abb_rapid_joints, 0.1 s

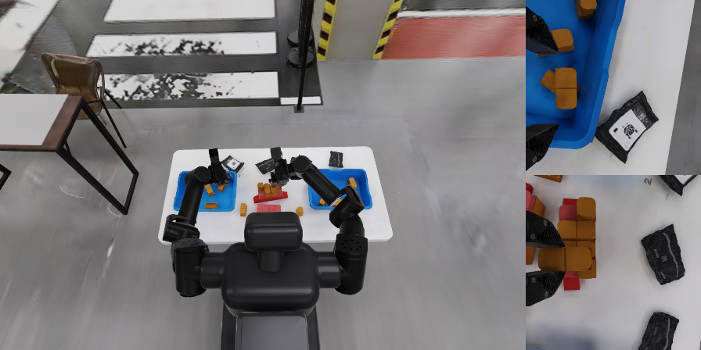R joints -55 -17 54 -72 -118 58 -75, 515 -46 164, 26 4 -97, 17 -99 0, 25. L joints -37 22 -19 -75 80 63 58, 577 249 117, 42 9 -91, 21 -98 0, 77. Camera -197 2 1437, 52 2 -86, 0 -100 -2
T_ROB_R: MoveAbsJ [-55.2,-17.2,54.2,-72.2,-117.7,58.5,-75.3], vmax, fine, tool0;
T_ROB_R: g_MoveTo 25.2;
T_ROB_L: MoveAbsJ [-36.6,22.3,-18.8,-74.5,80.0,63.3,58.3], vmax, fine, tool0;
T_ROB_L: g_MoveTo 76.9;

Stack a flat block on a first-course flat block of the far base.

T_ROB_R: MoveAbsJ [-57.6,-16.1,58.9,-70.7,-119.2,54.5,-74.0], vmax, fine, tool0;
T_ROB_R: g_MoveTo 0.0;
T_ROB_L: g_MoveTo 77.5;
